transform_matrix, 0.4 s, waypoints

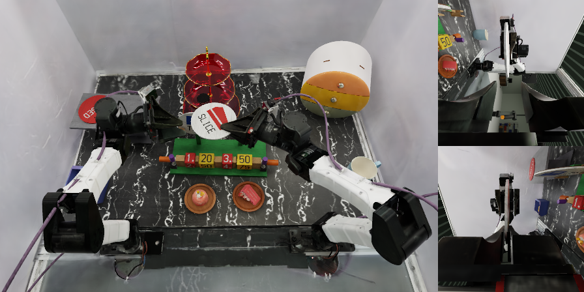R 254 -7 297, 51 86 -3, -3 -1 -100, 4. L 254 124 303, 18 -98 0, 2 1 100, 45. Camera -189 3 940, 51 1 -86, -1 -100 -2
right matrix: 0.862 -0.029 0.507 0.254 -0.507 -0.014 0.862 -0.007 -0.018 -0.999 -0.027 0.297; gripper: 0.004
left matrix: 0.984 0.024 0.177 0.254 0.177 0.005 -0.984 0.124 -0.024 1.000 0.001 0.303; gripper: 0.045

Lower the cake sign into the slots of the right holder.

right matrix: 0.865 0.302 0.402 0.268 -0.362 -0.180 0.914 -0.022 0.348 -0.936 -0.046 0.290; gripper: 0.000
left matrix: 0.965 -0.034 0.259 0.248 0.242 -0.260 -0.935 0.179 0.099 0.965 -0.242 0.288
